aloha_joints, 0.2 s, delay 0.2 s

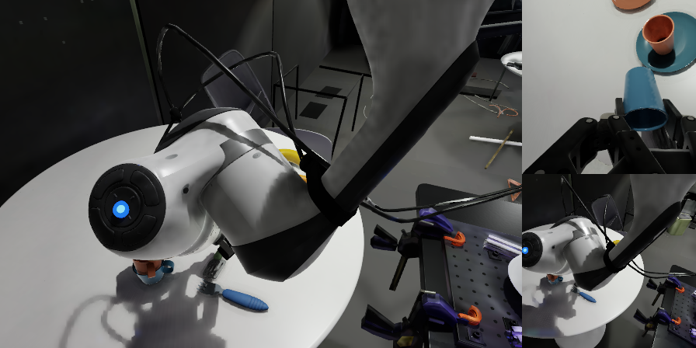R joints 26 34 -3 -106 -46 122 -5, 602 108 110, 15 -64 -75, -84 32 -44, 41. Camera 390 455 533, 27 -75 -60, -94 -33 0
[0.461, 0.593, -0.056, -1.858, -0.809, 2.137, -0.093, 0.46]

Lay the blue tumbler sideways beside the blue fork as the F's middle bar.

[0.529, 0.743, 0.023, -1.682, -0.787, 1.783, -0.535, 0.00]
